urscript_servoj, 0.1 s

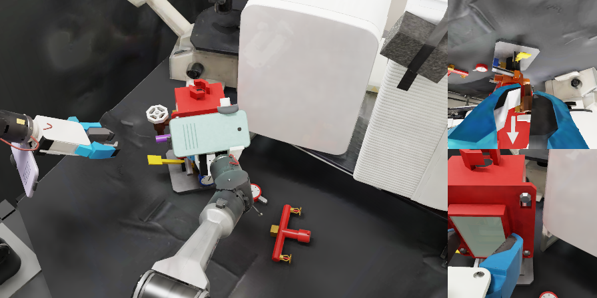R joints 15 85 -60 71 32 53, 430 -30 202, 64 61 -47, 69 -72 1, 69. L joints -5 59 -59 -16 58 -20, 315 141 194, 65 -31 -69, 44 90 1, 18. Camera -191 -482 1119, 53 34 -78, 54 -84 0
servoj([0.2553, 1.4893, -1.0531, 1.2306, 0.5561, 0.9217]) # right
rq_move(125) # right
servoj([-0.0933, 1.0341, -1.0345, -0.2811, 1.0069, -0.3429]) # left
rq_move(221) # left

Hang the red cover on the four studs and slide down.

servoj([0.1951, 1.5300, -1.0975, 1.2376, 0.6638, 0.8615]) # right
rq_move(133) # right
rq_move(222) # left
